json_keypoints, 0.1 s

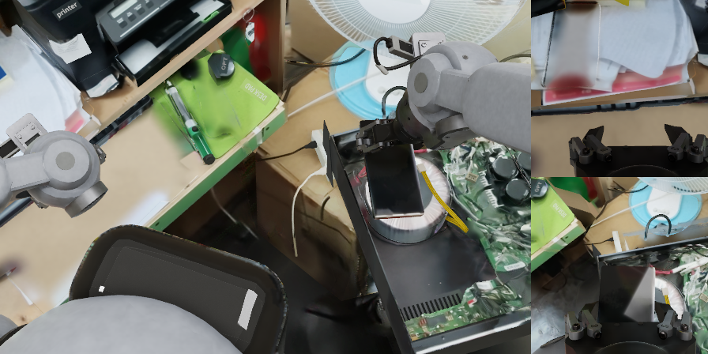R 523 -86 164, 24 14 -96, 41 -91 -3, 77. L 374 406 59, 33 36 -87, 85 -51 11, 85. Camera -9 -58 1042, 44 14 -89, 30 -95 0
{"right": {"points": [494.2, -102.8, 279.5, 503.1, -42.4, 165.5, 542.8, -130.5, 162.9]}, "left": {"points": [334.4, 362.8, 164.2, 418.9, 378.8, 65.4, 329.3, 432.4, 53.4]}}

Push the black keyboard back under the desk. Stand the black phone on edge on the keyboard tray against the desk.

{"right": {"points": [499.8, -99.4, 285.5, 517.1, -29.3, 180.7, 545.2, -108.1, 166.9]}, "left": {"points": [320.4, 343.9, 182.6, 407.2, 345.8, 87.3, 337.2, 406.5, 71.2]}}
